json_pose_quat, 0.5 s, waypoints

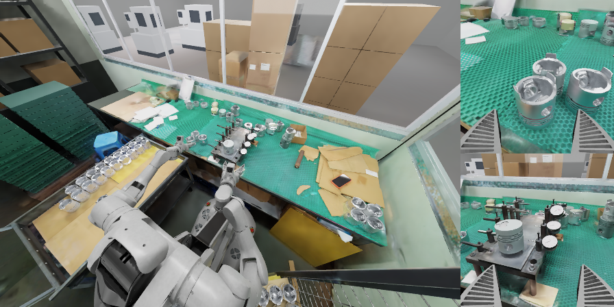R 546 28 415, 87 27 -41, 30 -96 0, 113. L 648 564 264, 74 38 -55, 46 -89 -1, 108. Camera 65 -213 1157, 56 32 -76, 49 -87 0
{"right": {"position": [0.546, 0.028, 0.415], "rotation": [0.081, -0.830, -0.126, -0.537], "gripper": 0.113}, "left": {"position": [0.648, 0.564, 0.264], "rotation": [0.114, -0.857, -0.205, -0.458], "gripper": 0.108}}

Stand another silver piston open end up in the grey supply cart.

{"right": {"rotation": [0.081, -0.830, -0.125, -0.537], "gripper": 0.114}, "left": {"position": [0.707, 0.598, 0.232], "rotation": [0.114, -0.854, -0.207, -0.464], "gripper": 0.103}}
